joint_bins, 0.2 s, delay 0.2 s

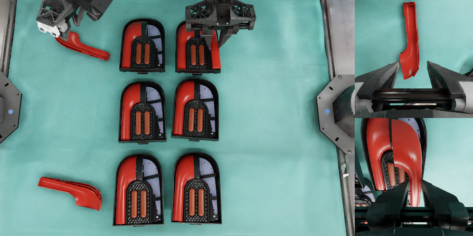R joints -31 18 9 13 69 50, 164 -108 88, -24 1 -97, 6 -100 -3, 19. L joints 46 8 28 -6 67 71, 202 248 73, -23 8 -97, -90 36 24, 50. Camera -192 -10 791, 23 -1 -97, 1 -100 1

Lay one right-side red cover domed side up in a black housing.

128 129 128 127 128 128 0 128 128 128 128 128 128 193
